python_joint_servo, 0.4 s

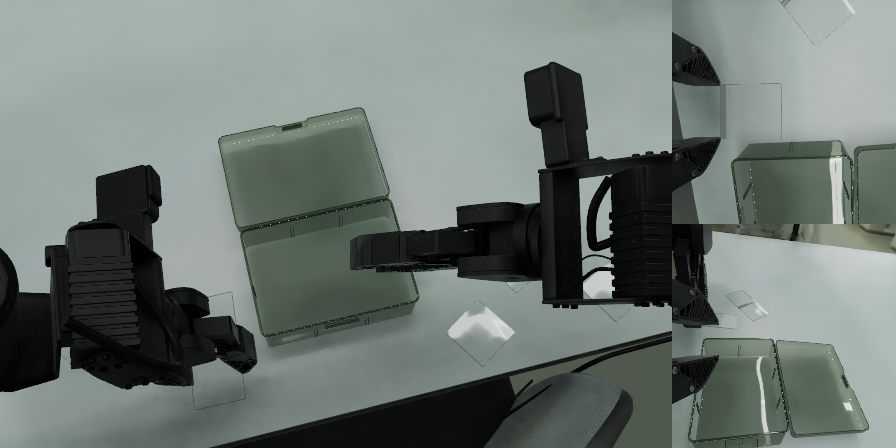R joints -1 -23 -1 -113 -120 66 -55, 387 -79 155, 35 66 -67, 1 -71 -70, 29. L joints -64 44 -90 -101 144 33 61, 353 87 56, -1 -19 -98, -6 -98 19, 49. Camera 149 19 845, 37 -9 -93, -24 -97 0
right.servo_j([-0.022, -0.408, -0.013, -1.977, -2.099, 1.156, -0.954])
right.gripper.move(0.029)
left.servo_j([-1.122, 0.765, -1.569, -1.765, 2.518, 0.567, 1.068])
left.gripper.move(0.049)

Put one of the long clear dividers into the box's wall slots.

right.servo_j([-0.121, -0.349, 0.078, -1.913, -2.080, 1.102, -1.008])
right.gripper.move(0.028)
left.servo_j([-1.150, 0.826, -1.504, -1.635, 2.523, 0.743, 0.810])
left.gripper.move(0.036)
